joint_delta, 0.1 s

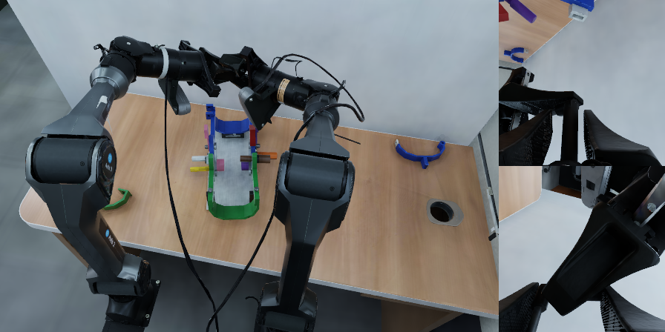R joints -3 105 -73 -87 -65 -41, 431 44 262, 40 91 -15, -19 24 95, 53. L joints 7 95 -76 -66 58 -92, 431 51 257, 56 -69 -46, 77 63 -1, 28. Camera -178 -117 807, 56 11 -82, 20 -98 1

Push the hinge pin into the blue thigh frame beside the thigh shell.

R499500499498500501473 L511505489502518507501
